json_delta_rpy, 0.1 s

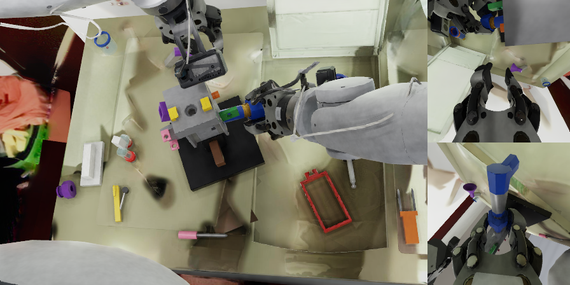R 436 -60 73, 34 66 -67, -79 -18 -59, 38. L 492 5 197, 2 -16 -99, -29 94 -16, 24. Camera 105 -205 847, 31 25 -92, 11 -97 -23

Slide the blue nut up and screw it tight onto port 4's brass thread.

{"right": {"position": {"x": -0.2, "y": 0.7, "z": 0.4}, "grip": 0.00}}
